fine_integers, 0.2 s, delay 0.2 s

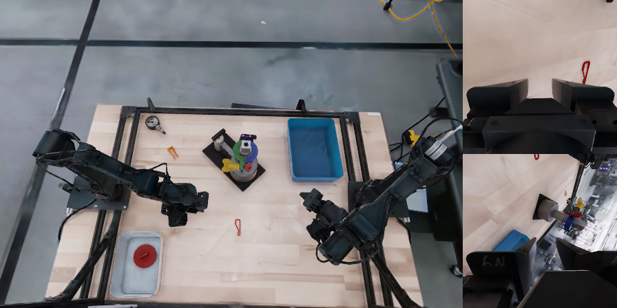R -45 -204 186, 63 53 -57, 17 63 76, 31. L -61 141 50, -10 -53 -85, 2 -85 53, 27. Camera -297 23 1031, 42 1 -91, 3 -100 1
-4527,-20434,18582,5762,23197,10081,3136,-6106,14076,5015,25835,-114,-1322,2740

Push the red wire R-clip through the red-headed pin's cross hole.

-4505,-20440,18569,5762,23197,10081,3162,-5825,15708,5049,25112,-115,-1469,2681
